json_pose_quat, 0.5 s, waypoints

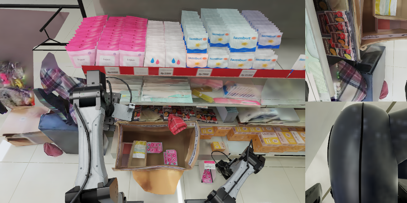R 281 -480 38, 40 -8 -91, -78 -55 -29, 73. L 312 213 735, 41 -9 -91, -90 13 -42, 98. Camera -59 73 1268, 63 -3 -77, -3 -100 2
{"right": {"position": [0.281, -0.480, 0.038], "rotation": [0.062, -0.859, 0.469, -0.198], "gripper": 0.073}, "left": {"position": [0.312, 0.213, 0.735], "rotation": [0.129, -0.637, 0.740, -0.174], "gripper": 0.098}}

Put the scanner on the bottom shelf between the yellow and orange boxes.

{"right": {"position": [0.281, -0.485, 0.035], "rotation": [0.051, -0.858, 0.472, -0.196], "gripper": 0.072}, "left": {"rotation": [0.129, -0.636, 0.741, -0.174]}}
